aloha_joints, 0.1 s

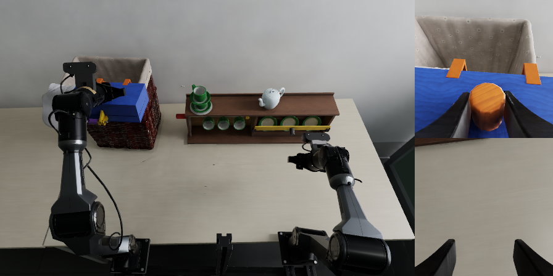R joints -10 67 -46 -1 53 0, 247 -345 192, 36 -6 -93, -18 -98 0, 51. L joints 3 84 -102 -1 57 2, 409 322 451, 83 5 -55, 4 -100 -3, 29. Camera -158 4 998, 55 0 -83, -3 -100 -3
[0.057, 1.474, -1.779, -0.011, 1.000, 0.043, 0.29, -0.166, 1.167, -0.808, -0.024, 0.917, -0.001, 0.51]

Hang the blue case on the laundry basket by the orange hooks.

[0.047, 1.528, -1.824, 0.000, 1.008, 0.033, 0.00, -0.166, 1.167, -0.808, -0.024, 0.917, -0.001, 0.52]
